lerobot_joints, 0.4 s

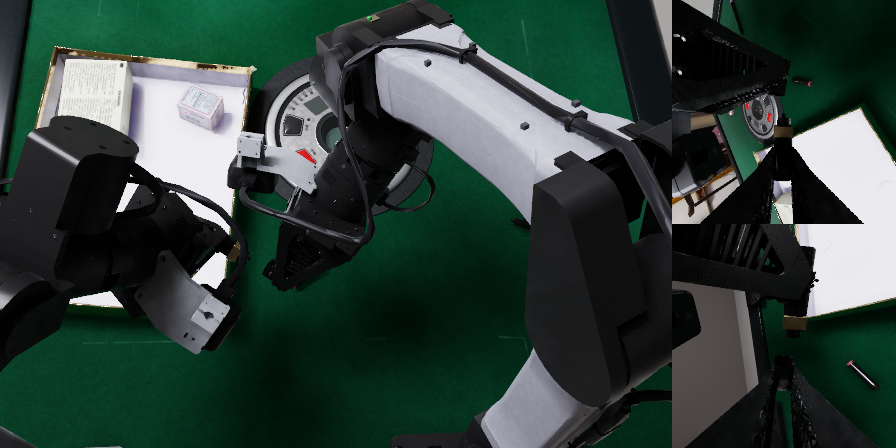R joints 25 103 73 -81 -42 -51, 177 -22 124, -53 49 -69, 71 -19 -68, 15. L joints -30 56 35 -30 18 100, 208 47 137, 36 -58 -73, -53 51 -67, 15. Camera 1 2 704, 36 -12 -93, -4 -99 11
{"right_j1.pos": 24.8, "right_j2.pos": 103.5, "right_j3.pos": 72.6, "right_j4.pos": -81.0, "right_j5.pos": -41.7, "right_j6.pos": -51.5, "right_grip.pos": 16, "left_j1.pos": -30.1, "left_j2.pos": 55.7, "left_j3.pos": 35.4, "left_j4.pos": -29.6, "left_j5.pos": 18.4, "left_j6.pos": 100.4, "left_grip.pos": 16}

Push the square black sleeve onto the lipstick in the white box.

{"right_j1.pos": 25.5, "right_j2.pos": 105.9, "right_j3.pos": 74.2, "right_j4.pos": -79.9, "right_j5.pos": -42.6, "right_j6.pos": -50.3, "right_grip.pos": 0, "left_j1.pos": -30.1, "left_j2.pos": 55.7, "left_j3.pos": 35.4, "left_j4.pos": -29.6, "left_j5.pos": 18.1, "left_j6.pos": 100.4, "left_grip.pos": 0}
